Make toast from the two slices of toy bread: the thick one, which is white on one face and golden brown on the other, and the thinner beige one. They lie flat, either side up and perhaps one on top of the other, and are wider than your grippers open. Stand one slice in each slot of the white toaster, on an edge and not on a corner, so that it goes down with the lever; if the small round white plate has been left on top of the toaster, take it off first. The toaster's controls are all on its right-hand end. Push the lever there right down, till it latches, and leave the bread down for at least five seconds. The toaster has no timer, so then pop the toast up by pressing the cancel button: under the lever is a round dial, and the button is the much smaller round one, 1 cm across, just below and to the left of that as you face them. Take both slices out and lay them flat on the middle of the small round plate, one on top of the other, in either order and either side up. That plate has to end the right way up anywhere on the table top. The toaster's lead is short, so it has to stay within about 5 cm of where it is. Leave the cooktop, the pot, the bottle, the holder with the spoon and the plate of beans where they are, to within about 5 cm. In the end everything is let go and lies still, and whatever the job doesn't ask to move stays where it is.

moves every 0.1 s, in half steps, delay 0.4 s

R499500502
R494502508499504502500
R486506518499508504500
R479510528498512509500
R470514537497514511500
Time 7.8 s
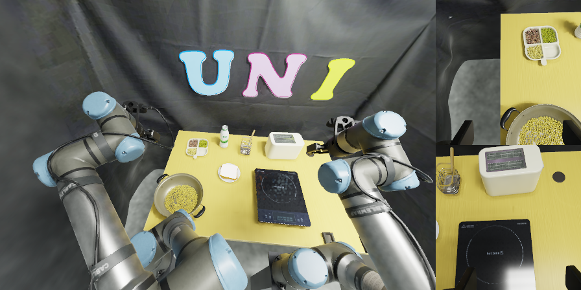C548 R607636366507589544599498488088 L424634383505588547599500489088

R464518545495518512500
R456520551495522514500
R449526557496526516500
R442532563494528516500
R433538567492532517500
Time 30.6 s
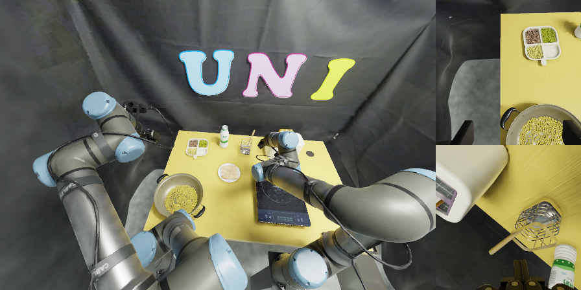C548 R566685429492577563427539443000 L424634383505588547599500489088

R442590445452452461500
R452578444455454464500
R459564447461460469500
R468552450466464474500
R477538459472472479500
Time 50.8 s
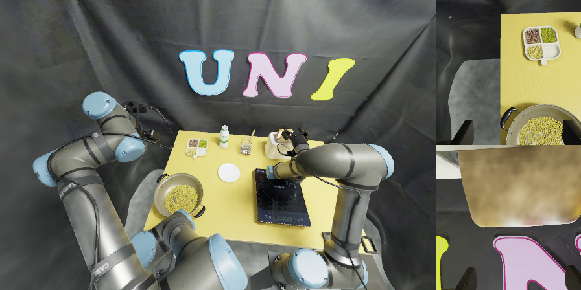C548 R617669452500507600400496501088 L424634383505588547599500489088

R550386501474502519500
R550388501474502519500
R550388501474502519500
R550388501474500519460
R550388501474500519460
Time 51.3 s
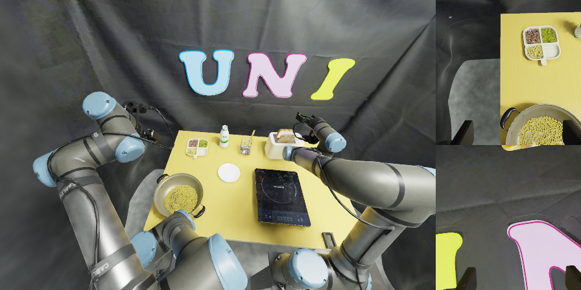C548 R628645452498528596402482504088 L424634383505588547599500489088

R533426500483500513460
R514466498493500504460
R499498496500500500460
R499498498502500499460
R498498499500500500462
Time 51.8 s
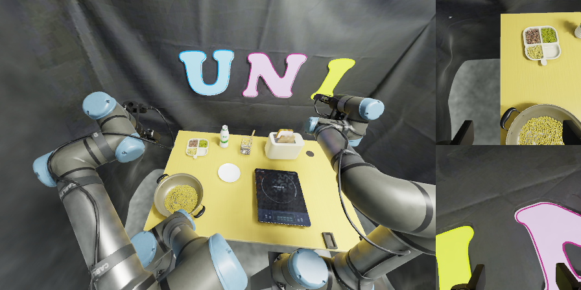C548 R639621453494546588405469509065 L424634383505588547599500489088

R498498499500500500476
R498500499500500500491
hold
hold
hold
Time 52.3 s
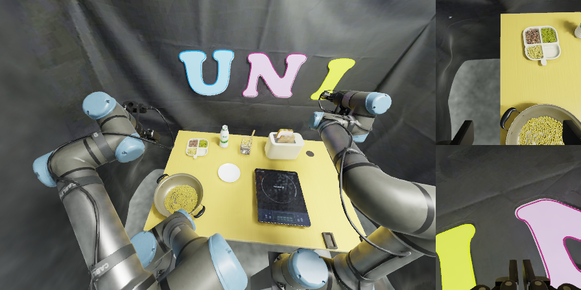C548 R640619453493548588406468510005 L424634383505588547599500489088

hold
R504460499490502509500
R508422500482504517500
R510386499475506523500
R510390499475506523500
R506434500483504515500
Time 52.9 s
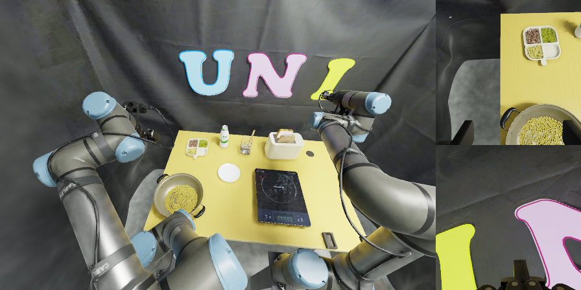C548 R640619453493547588406468510000 L424634383505588547599500489088

R506474500493502506500
R502506501
hold
hold
hold
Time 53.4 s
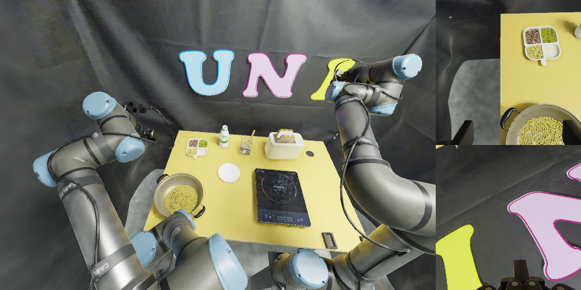C548 R641598453488560579412457519000 L424634383505588547599500489088

R503512505497502503500
R508548516487504514500
R514598529472510526500
R518648539458516538500
R520686538446522547500
R521716532436528556500
R520732520427534561500
R518738504421540560500
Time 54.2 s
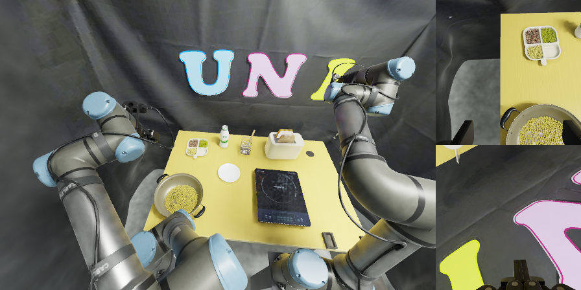C548 R643609456485567573418451528000 L424634383505588547599500489088

R513734488418544559500
R508720475419546554500
R503698466422546548500
R500670461428542540500
R498638461438536533500
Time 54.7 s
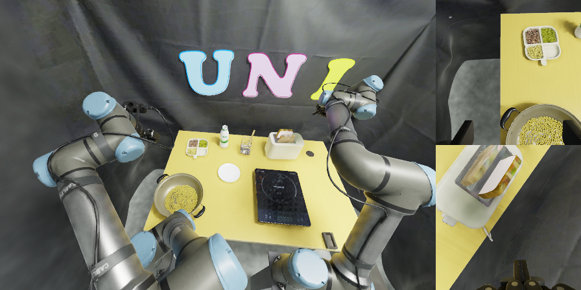C548 R647653461467585542449447568000 L424634383505588547599500489088

R498602468453528525500
R499562480471518516500
R500528492487508505500
R501508498
hold
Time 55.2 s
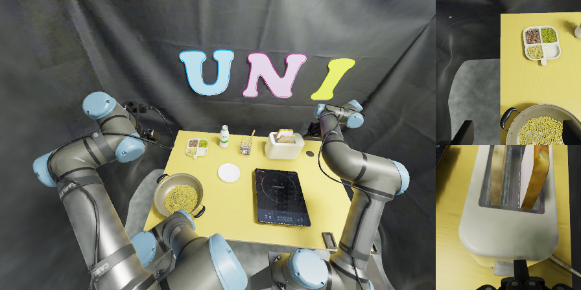C548 R647699453442581504494491599000 L424634383505588547599500489088

hold
hold
R499512498
R499520496
R499528496
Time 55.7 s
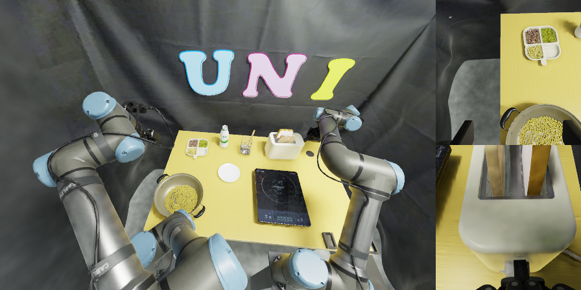C548 R647704451439579500500500600000 L424634383505588547599500489088

R499524496
R499522496
R501520496
R501516496
R501514498
R499516498
R499516498
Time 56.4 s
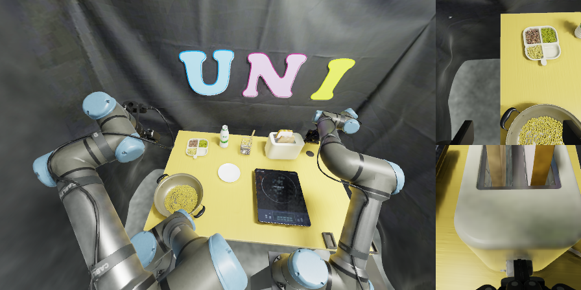C548 R647709451439579500500500600000 L424634383505588547599500489088

R499516498
R499516498
R499514498
R499514498
R499514498
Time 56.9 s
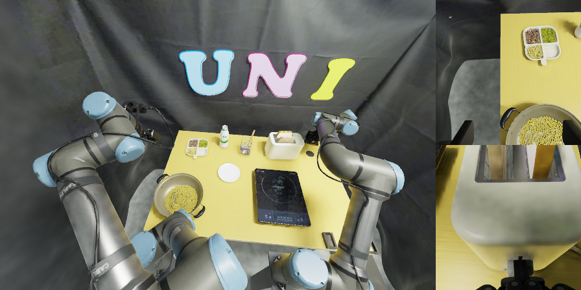C548 R647711450439579500500500600000 L424634383505588547599500489088

R499512498
R499512498
R499510498
R499512498
R499512498
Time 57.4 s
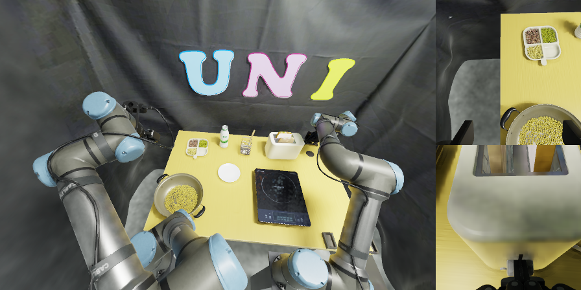C548 R647713450439579501500500600000 L424634383505588547599500489088

R499512498
R499510498
R499510498
R499510498
R499512498
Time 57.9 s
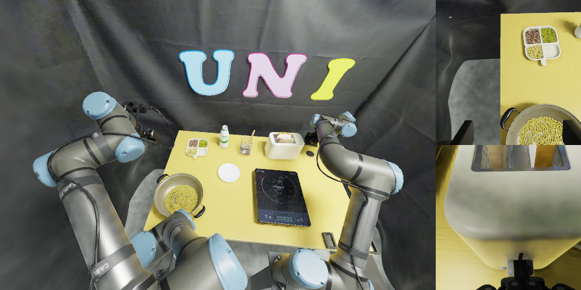C548 R647714450439579500500500600000 L424634383505588547599500489088

R499512498
R499510498
R499506498
R499504498
R499504498
